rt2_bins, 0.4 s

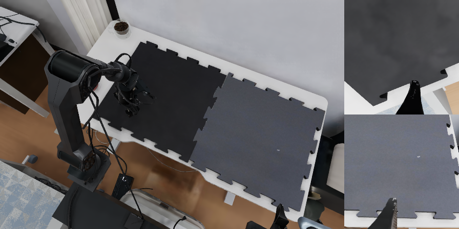R 100 -309 357, 76 1 -65, 4 -100 2, 88. L 252 317 118, -19 9 -98, -50 -87 2, 64. Camera 6 -2 964, 33 15 -93, 41 -91 0

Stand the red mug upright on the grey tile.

0 128 128 128 128 128 128 31 136 163 136 126 129 127 44
